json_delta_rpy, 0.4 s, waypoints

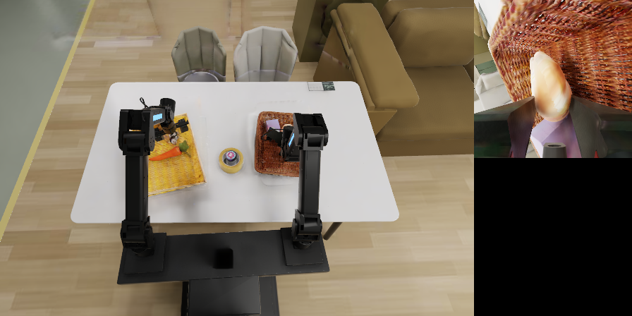R 508 -310 43, 78 -19 -60, -50 39 -77, 36. L 515 239 64, 26 9 -96, -36 93 -1, 82. Camera -145 -32 1052, 47 -2 -88, -5 -100 0

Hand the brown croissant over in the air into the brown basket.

{"right": {"rotation": {"roll": 0.1, "pitch": -0.1, "yaw": 0.0}, "grip": 0.56}, "left": {"position": {"x": 3.3, "y": 2.2, "z": -8.1}, "rotation": {"roll": 0.2, "pitch": 0.0, "yaw": 0.1}, "grip": 0.74}}
